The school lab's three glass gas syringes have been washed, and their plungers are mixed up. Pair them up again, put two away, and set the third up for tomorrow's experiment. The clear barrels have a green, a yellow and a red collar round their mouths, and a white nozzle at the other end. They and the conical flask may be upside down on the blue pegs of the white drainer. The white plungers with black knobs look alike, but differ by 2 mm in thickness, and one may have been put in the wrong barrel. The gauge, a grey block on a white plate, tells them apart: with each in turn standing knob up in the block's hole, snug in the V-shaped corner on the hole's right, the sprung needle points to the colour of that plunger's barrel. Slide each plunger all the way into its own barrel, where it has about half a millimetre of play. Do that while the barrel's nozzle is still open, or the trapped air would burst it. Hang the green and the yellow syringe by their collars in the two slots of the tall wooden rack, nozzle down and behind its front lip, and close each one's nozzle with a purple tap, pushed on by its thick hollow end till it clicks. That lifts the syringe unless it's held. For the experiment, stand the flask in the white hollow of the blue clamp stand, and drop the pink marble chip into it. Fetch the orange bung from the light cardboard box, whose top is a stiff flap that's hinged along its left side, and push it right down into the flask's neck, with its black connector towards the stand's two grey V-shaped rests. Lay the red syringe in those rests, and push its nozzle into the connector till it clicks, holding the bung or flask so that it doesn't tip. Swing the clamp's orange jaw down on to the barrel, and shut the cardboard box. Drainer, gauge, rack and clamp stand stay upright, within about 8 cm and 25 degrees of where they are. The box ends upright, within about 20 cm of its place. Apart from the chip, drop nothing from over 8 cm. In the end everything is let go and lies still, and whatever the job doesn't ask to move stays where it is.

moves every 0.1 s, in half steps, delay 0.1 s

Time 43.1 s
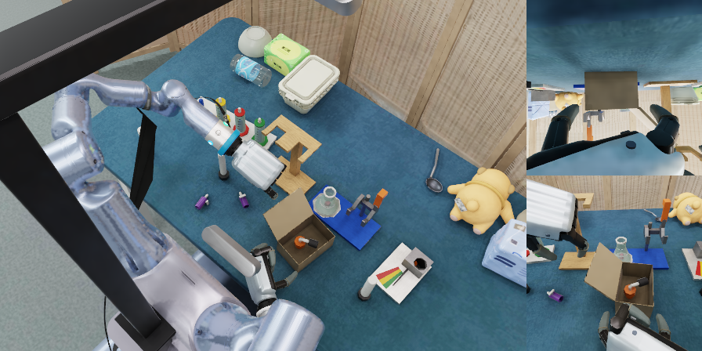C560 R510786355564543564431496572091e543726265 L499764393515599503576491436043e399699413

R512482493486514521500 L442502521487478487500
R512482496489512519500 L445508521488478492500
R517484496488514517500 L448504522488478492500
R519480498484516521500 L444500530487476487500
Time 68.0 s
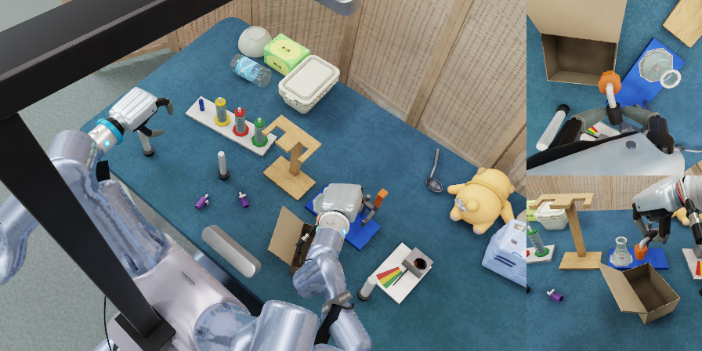C560 R544764376513599500520498598017e549723277 L438751433551584519544455578042e374712331

R524470558503526503490e504484594
R529468559499530498490
R514478540500520500490
R502488532500522503490
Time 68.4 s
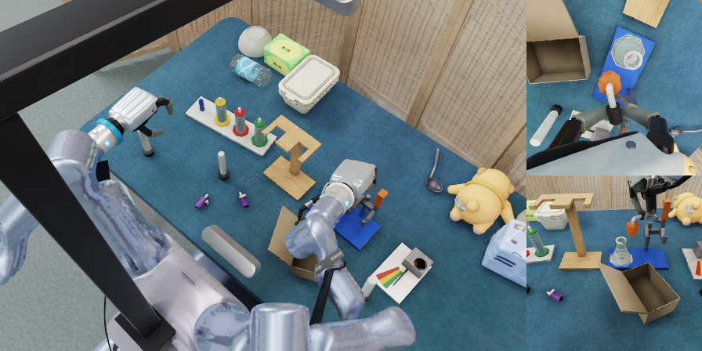C560 R550758388512599498538497592017e548721296 L438751433551584519544455578042e374712331

R506492533500532503490e481472588
R497498531500536500490e475464593
R497504518495534497490
R491518508496534498490
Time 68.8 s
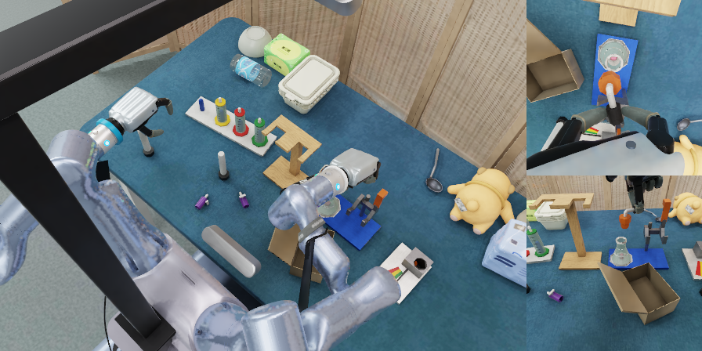C560 R551757394509599495559498581017e543717311 L438751433551584519544455578042e374712331

R487524503498532501490
R489520499498520501490e479474540
R493514501498510501490e500470528
R504512499496504495490
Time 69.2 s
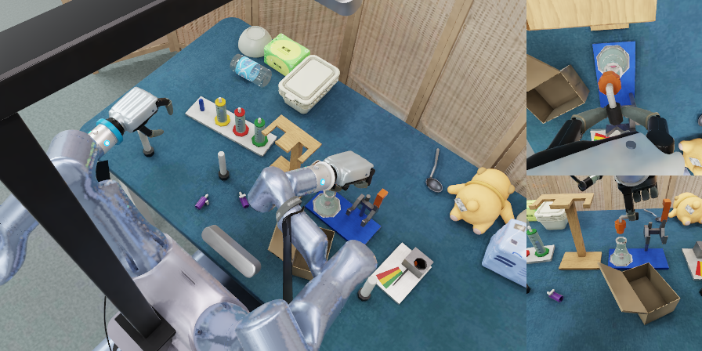C560 R548762394507600493573500569017e535715321 L438751433551584519544455578042e374712331

R502514499499504498490
R497516500e500484513
R497514503500504500490e503478516
R501512502
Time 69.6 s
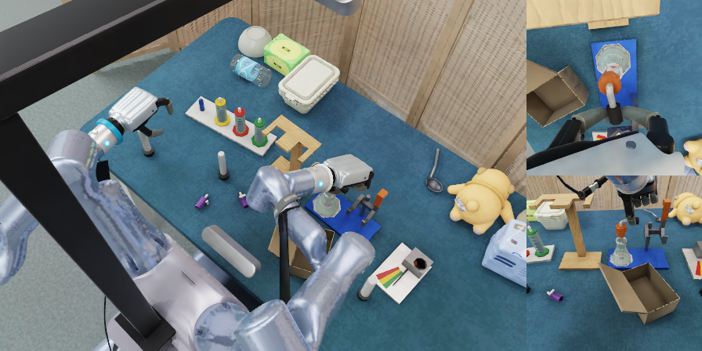C560 R549765394507599492575500566017e535712324 L438751433551584519544455578042e374712331

R500510500500504500490
R497508500
R497502503e502490506
Re505488506
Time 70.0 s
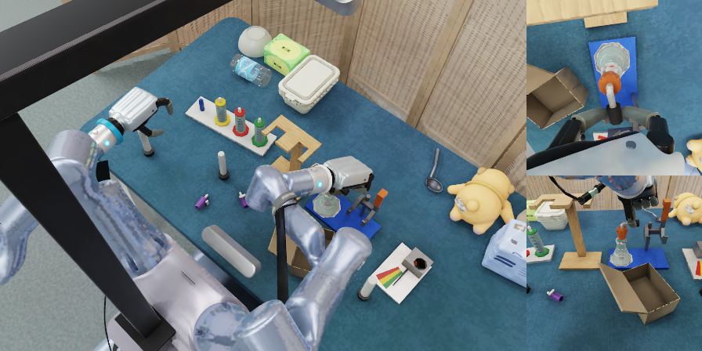C560 R549766394507599491576500565017e534711325 L438751433551584519544455578042e374712331

hold
hold
hold
hold
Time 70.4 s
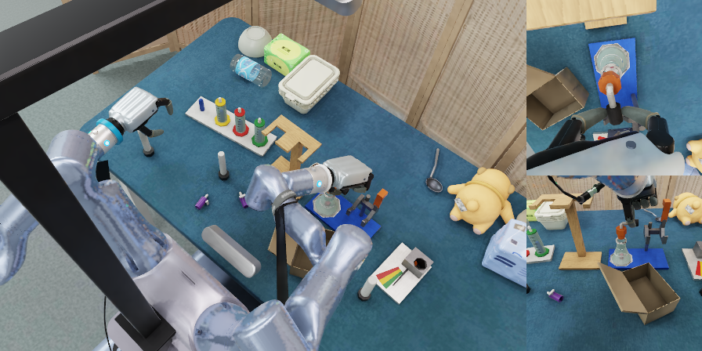C560 R549766394507599491576500565017e534710326 L438751433551584519544455578042e374712331

hold
hold
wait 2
R500510500
R499518498
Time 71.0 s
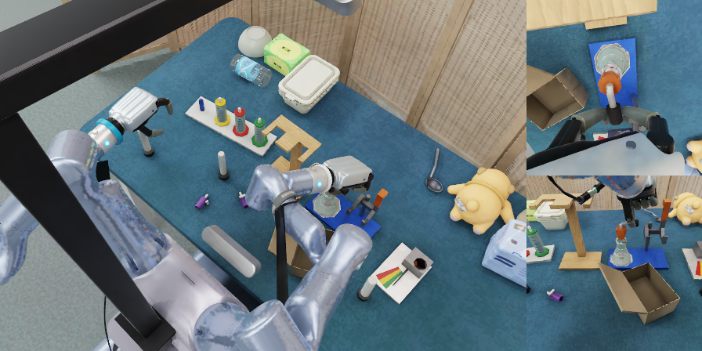C560 R549766394507599491576500565017e534710326 L438751433551584519544455578042e374712331

R497514497
R499512498e502486509
R500514500e502482512
R502510499
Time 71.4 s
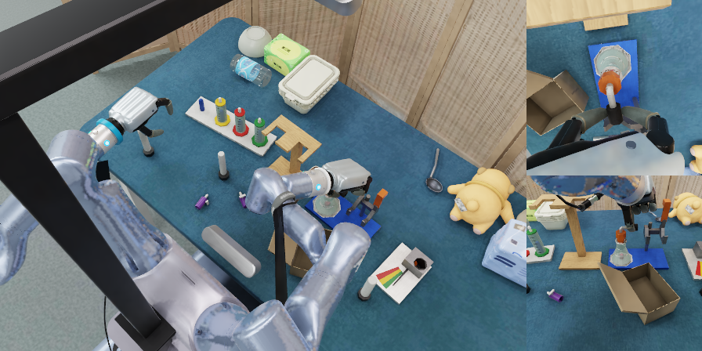C560 R548769394507599492577500564017e534709326 L438751433551584519544455578042e374712331

R502510499
R500514500
R499516498e496490508
R499512498e499484511
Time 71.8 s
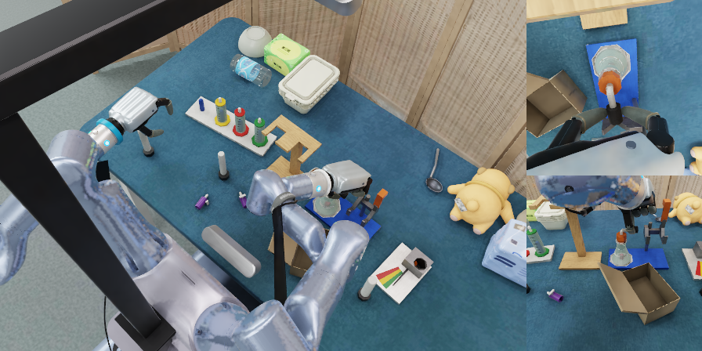C560 R549772394507599492576500564017e534709327 L438751433551584519544455578041e374712331

hold
hold
hold
hold
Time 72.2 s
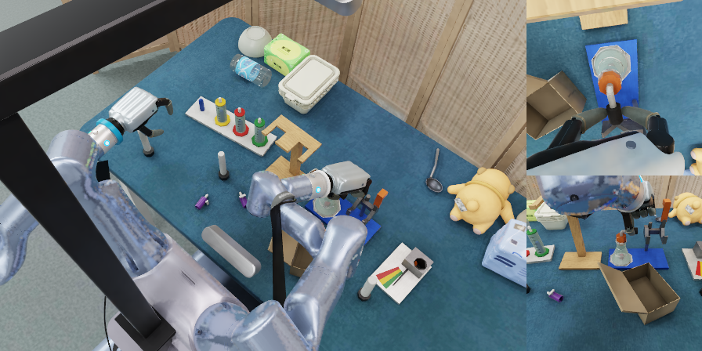C560 R549772394508599492576500565017e534707328 L438751433551584519544455578041e374712331

hold
R499502498500502500540 L500500500500500500540
R499502498500502500540 L500500500500500500540
R499500498500500500540 L500500500500500500520
R498498501502500499540 L500500500500500500506
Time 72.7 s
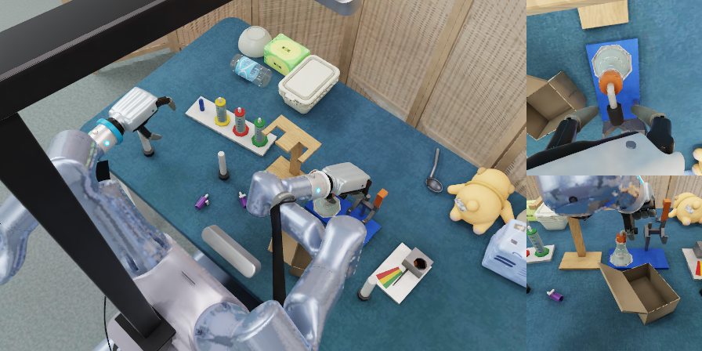C560 R549773394507599491577500564048e534707328 L438751433551584519544455578070e374712331

R501498502502500499540 L500500500500500500505
R501498502500500500524 L500500500500500500505
R500498500500500500510
hold
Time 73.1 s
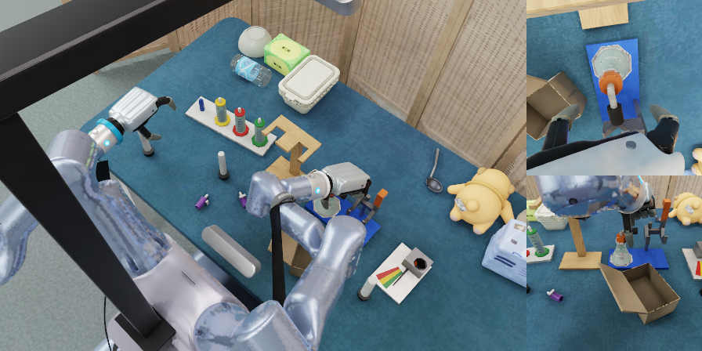C560 R549773394507599491577500564091e534707328 L438751433551584519544455578071e374712331

hold
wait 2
R500472500500504503500
R500446500501506504500
R500454503502518512500
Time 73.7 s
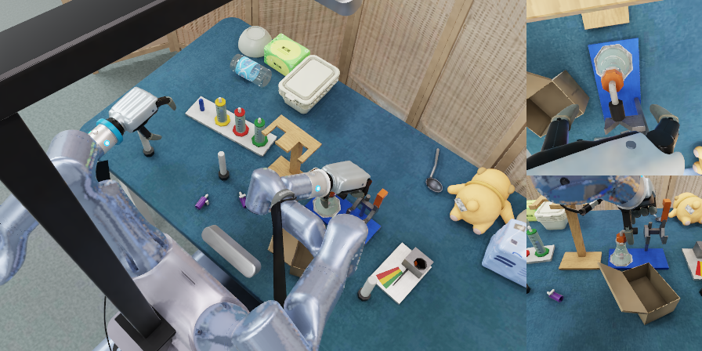C560 R548769394506599491578501563091e534705329 L438751433551584519544455578071e374712331

R497478500502530519500
R495488497502532522500
R492490493502532524500e489468519
R492490491502532524500e494466518
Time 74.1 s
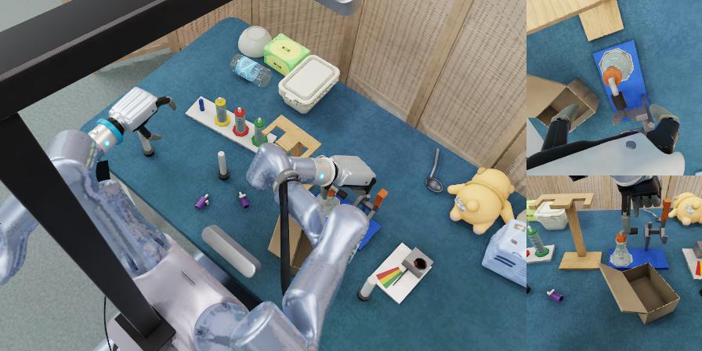C560 R548764394491599493588511547091e533701332 L438751433551584519544455578071e374712331

R495486491500532523500
R493488488502532524500
R491490486502532524500
R495492481500532523500
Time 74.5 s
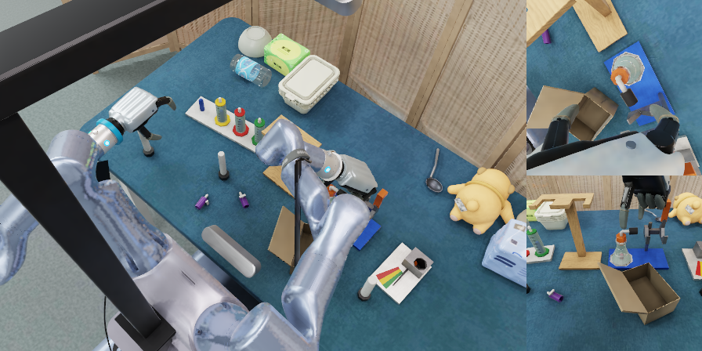C560 R546762391473596499593526526091e532696334 L438751433551584519544455578071e374712331

R494492479502532524500
R494492477502532524500
R496494475502532524500
R496494473500532526500
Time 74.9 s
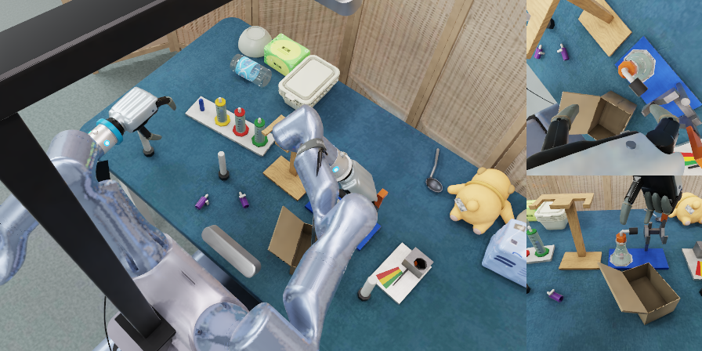C560 R545760387458590508591542505092e534693334 L438751433551584519544455578071e374712331

R495494471500532526500
R496496470500532526500 Le492494506
R496496467500532526500 Le492494506
R497496464500532526500
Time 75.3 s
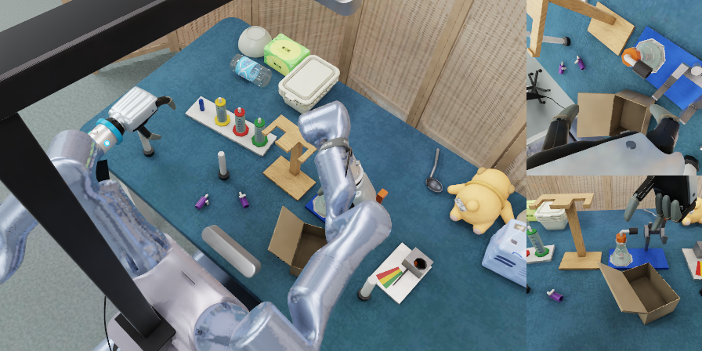C560 R544759381445581520580558485092e539693332 L438751433551584520544455578071e373712331

R495498463501530527500e543502468
R497500461501530527500e545502464
R500498459500528526500
R498498466500526523500 L530504489501510504500
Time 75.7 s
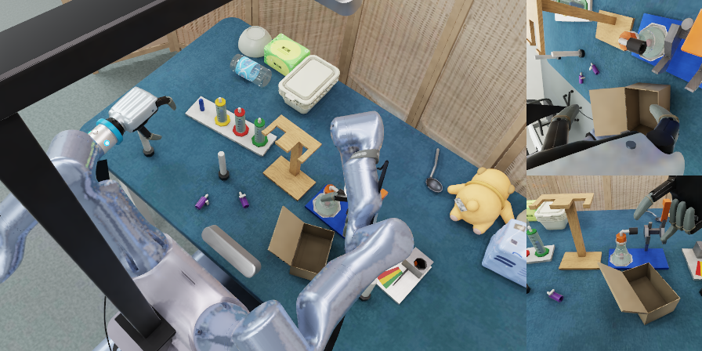C560 R543759374437570534563572469092e546694325 L438751433551584520544455578071e373712332

R496500470501522520500 L556508478503520510500
R496502473499520518500 L565506473503524510500
R497502471499520518500e528502467 L563508473502524512500
R497502471499520518500e531500462 L564508471503524513500
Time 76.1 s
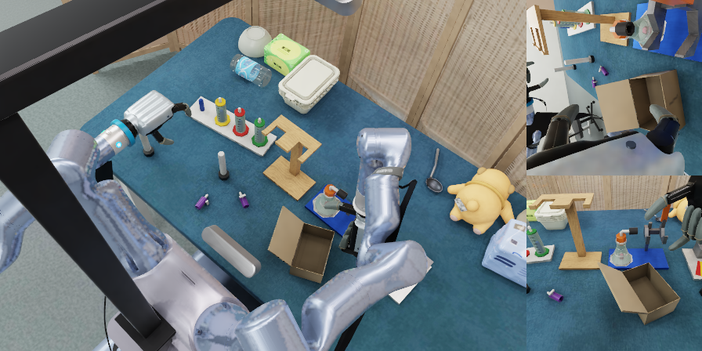C560 R543759367434560545546580460092e551697319 L449752429548587514557457571071e371712337

R501502473500518516500 L561506471503524510500
R499502473501520517500 L559506468503524510500
R496504470501520520500 L559508465502524512500
R496504473499518518500 L556506465503524510500
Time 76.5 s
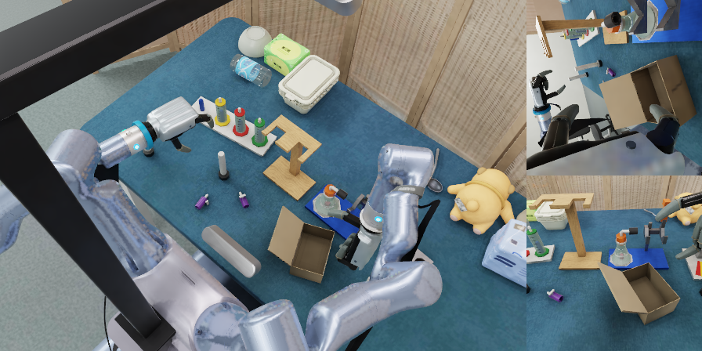C560 R543759362434552555529584455092e556699311 L462753422543590508571461559072e368712346

R494504474499520518500e522500457 L555506463503524510500
R493506472499522521500e524500450 L555506460503526510500
R499506473498518517500 L551504461502524509500
R497508474500520516500 L550504460502524509500
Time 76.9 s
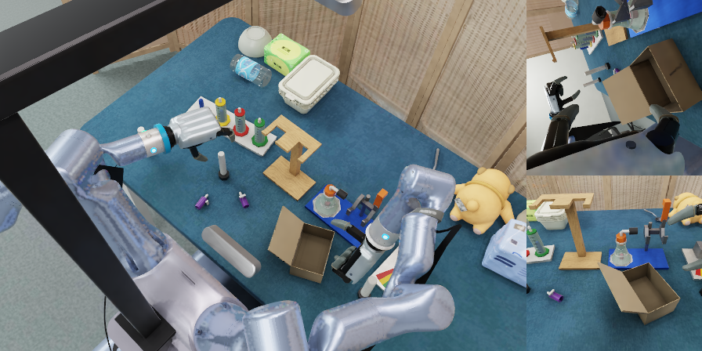C560 R542760356437544564511587451092e560701302 L473755415537593502583466545072e367712358

R494506474499522518500 L552504456503526510500
R494508474499518518500e512506454 L549504455505524509500
R491508476499518518500e512502454 L548504454503524507500
R497510477499520518500 L547506449503524507500
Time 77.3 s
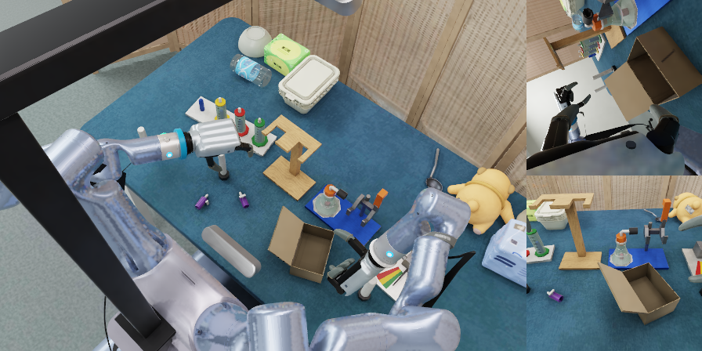C560 R541762351441537572493587451092e561704294 L483755406531595498591470529072e369712371

R496510475499520518500 L548504448503524507500
R494510479499520518500 L547502447503524507500
R491510482499520518500 L547502447503524507500
R491512482499520518500e499508457 L547504444503524507500
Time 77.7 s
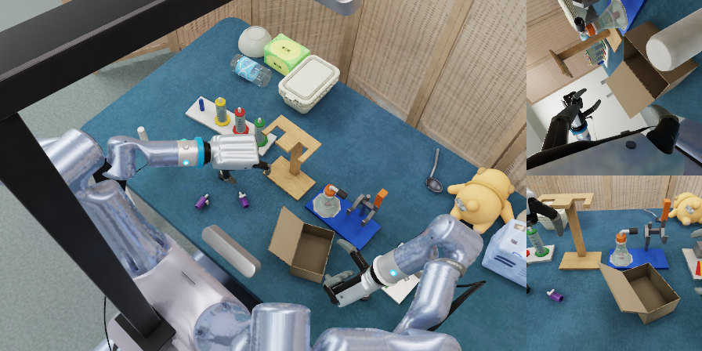C560 R540764346448530580475584452092e561707286 L493756395526597496596475512072e375712385

R493508488499512511500e505498471 L529502466503514503500
R497508487498514510500 L529502466503514503500
R496510485500518516500 L539506453504518505500e559494560
R491514482499520518500 L549504443504524505500e575492568
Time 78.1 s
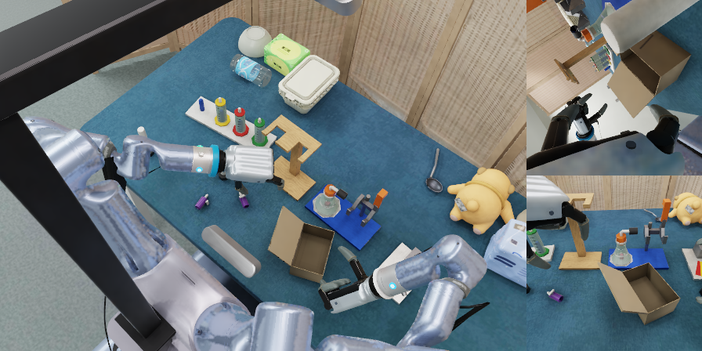C560 R539766342454527585462581455092e561708280 L501757386522597494598478500072e383712395

R494508492499512511500 L529504472511516504500
R492508493499514511500 L529508469504514505500
R490512488500518516500 L540512455503522507500
R489516486499520518500e488512469 L545510448505526506500
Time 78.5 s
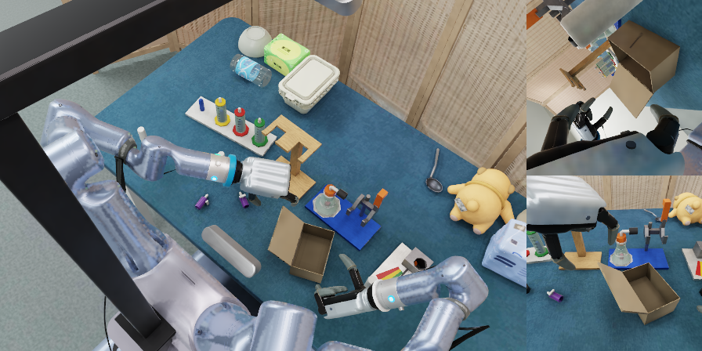C560 R537768340462524589450576459092e558712274 L509758378518598495597482486072e396711405

R487518487498524523500e484516467 L534526462504522505500
R486524483497528525500 L523542474504520505500
R480528485496530527500 L510528484503512503500
R480526491496532527500 L502506490
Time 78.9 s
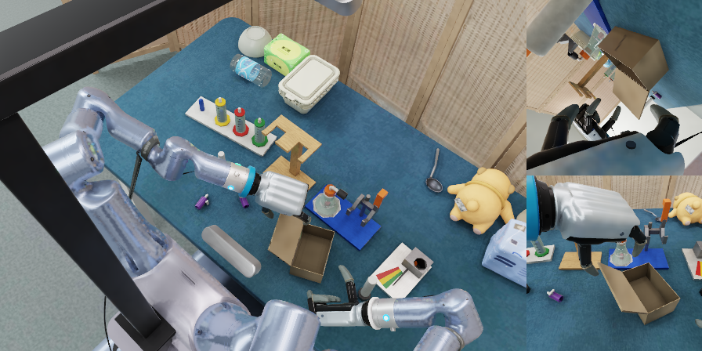C560 R535772336475520595432566468092e554716267 L515764372514599496595486472072e408709410

R481526495497532525500 L501500494
R481528495497532525500 L500502497
R480528501496532527500
R480528504496532527500
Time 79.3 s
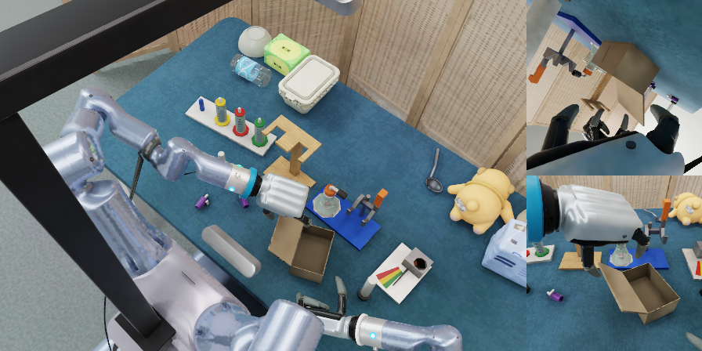C560 R531778334493521598416551483092e546722262 L515764371514599496595486471072e409709410

R481526508496532527500
R480526511496532527500
R481524515497532525500
R481524515495534525500
